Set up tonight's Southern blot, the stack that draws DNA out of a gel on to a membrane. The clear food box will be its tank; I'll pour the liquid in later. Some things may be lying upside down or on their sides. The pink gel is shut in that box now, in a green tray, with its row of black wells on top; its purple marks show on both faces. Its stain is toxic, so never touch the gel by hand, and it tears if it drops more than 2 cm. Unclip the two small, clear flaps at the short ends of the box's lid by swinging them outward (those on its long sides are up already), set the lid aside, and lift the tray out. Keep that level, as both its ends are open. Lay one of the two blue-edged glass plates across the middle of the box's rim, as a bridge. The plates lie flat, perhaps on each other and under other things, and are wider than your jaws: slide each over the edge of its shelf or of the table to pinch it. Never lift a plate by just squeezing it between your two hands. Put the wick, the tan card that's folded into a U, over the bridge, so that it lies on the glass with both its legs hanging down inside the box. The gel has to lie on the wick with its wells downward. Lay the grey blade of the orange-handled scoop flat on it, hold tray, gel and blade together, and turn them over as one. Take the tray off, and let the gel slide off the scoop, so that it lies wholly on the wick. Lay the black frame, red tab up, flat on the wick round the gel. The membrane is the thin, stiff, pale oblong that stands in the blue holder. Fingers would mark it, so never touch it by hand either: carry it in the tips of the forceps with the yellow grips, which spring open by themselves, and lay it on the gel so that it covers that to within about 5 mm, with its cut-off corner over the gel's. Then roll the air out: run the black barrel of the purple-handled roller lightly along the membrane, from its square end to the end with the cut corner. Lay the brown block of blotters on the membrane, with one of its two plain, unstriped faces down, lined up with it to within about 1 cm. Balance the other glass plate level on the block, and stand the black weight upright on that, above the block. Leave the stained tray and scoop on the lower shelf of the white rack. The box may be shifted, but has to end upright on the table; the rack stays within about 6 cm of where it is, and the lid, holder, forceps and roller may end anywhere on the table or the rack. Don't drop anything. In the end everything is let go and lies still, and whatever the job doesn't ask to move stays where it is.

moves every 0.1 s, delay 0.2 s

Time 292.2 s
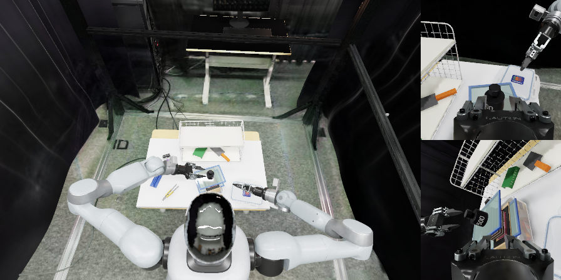C556 R536814388418538542549585519025e639732295 L495803400584552514517500401042e376725330

L469493492499498503500e487502471
L470492494499498502500
L483493497
L486494498501499501500
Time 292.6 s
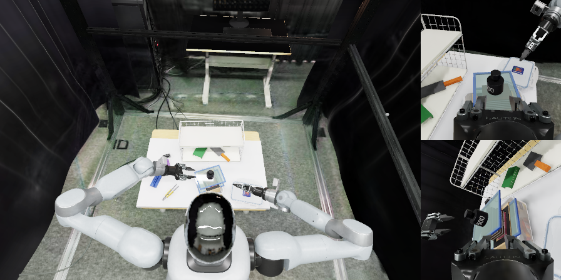C556 R536814388418538542549585519025e639732295 L482801397582555516520499402042e370724319

L486494497500499501500
L485495497500499501500
L489496498
L491496498500499501500
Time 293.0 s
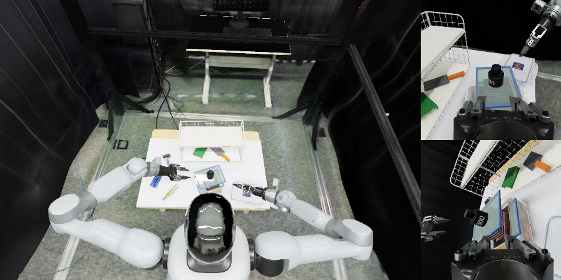C556 R536814388418538542549585519025e639732295 L475800396581557517521499402042e368723314

L493497499
L494497499
L494497499
L493497500
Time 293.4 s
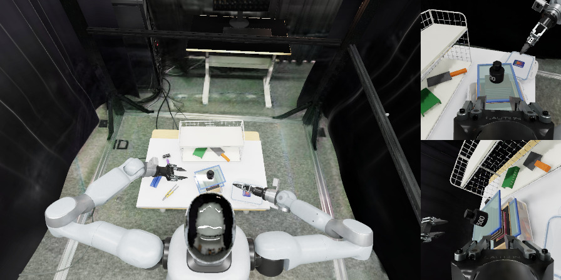C556 R536814388418538542549585519025e639732295 L472799395580558518523499403042e367722310

L494498500500499501500
L494498501
L498498501
hold
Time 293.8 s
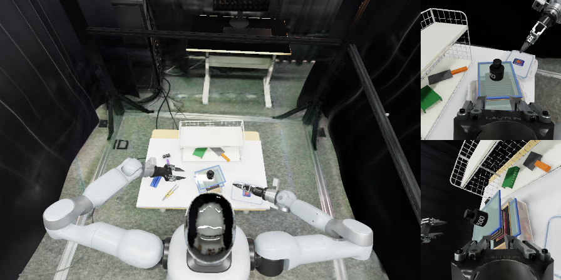C556 R536814388418538542549585519025e639732295 L469799395579558518523499403042e366722309

hold
hold
hold
hold
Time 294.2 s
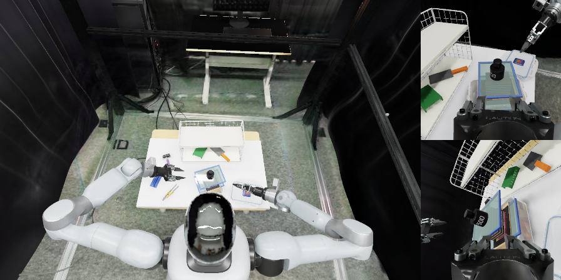C556 R536814388418538542549585519025e639732295 L469799395579559519523499403042e366722308

hold
hold
hold
hold
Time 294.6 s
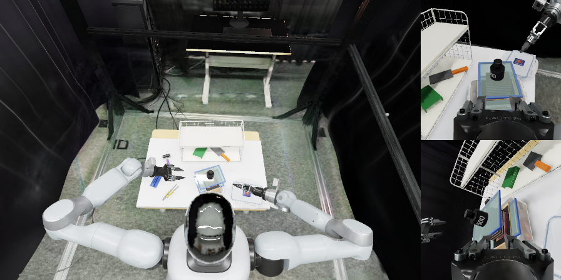C556 R536814388418538542549585519025e639732295 L469798395579558519523499403042e366722308

hold
hold
hold
hold
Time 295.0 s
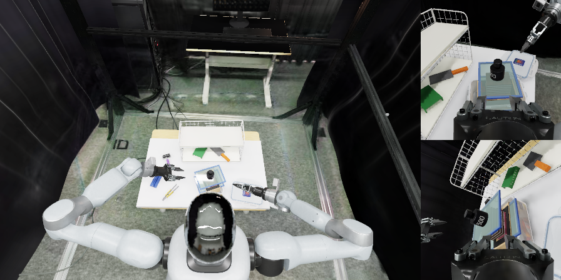C556 R536814388418538542549585519025e639732295 L469798395579558519523499403042e366722308

done
